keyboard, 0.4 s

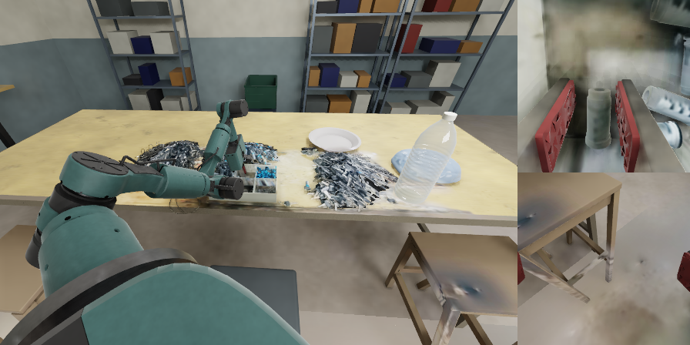R 727 641 71, 60 58 55, 67 2 -74, 86. L -71 556 751, 21 98 -2, -8 0 -100, 22. Base. Head 47 36. Camera 574, -1 59 81, 100 1 0

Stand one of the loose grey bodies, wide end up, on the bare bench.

L> d1 x13
